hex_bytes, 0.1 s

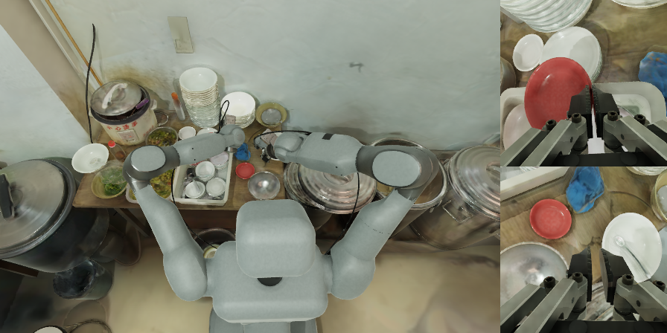R 47 967 661, -19 85 50, 58 -32 75, 12. L -165 1055 802, -29 79 53, 94 33 2, 2. Camera 1189, -1 85 52, 100 1 0

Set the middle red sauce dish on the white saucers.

800800800800800800E328837DF86F8197D87EBFFF
